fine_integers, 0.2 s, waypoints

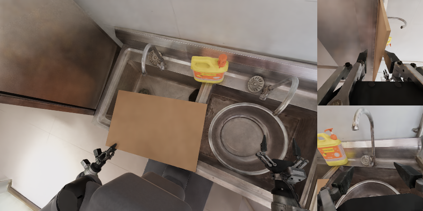R 419 -334 180, 93 25 -28, 25 -97 -1, 88. L 77 353 10, 93 -37 -5, 5 -1 100, 33. Camera 350 -87 863, 4 31 -95, 36 -89 -28
41861,-33350,18039,-23734,-2986,-17762,8820,7700,35285,980,13985,9600,8996,3290

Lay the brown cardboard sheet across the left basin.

41861,-33350,18040,-23734,-2986,-17762,8820,8518,32654,1358,13743,9774,9211,3372
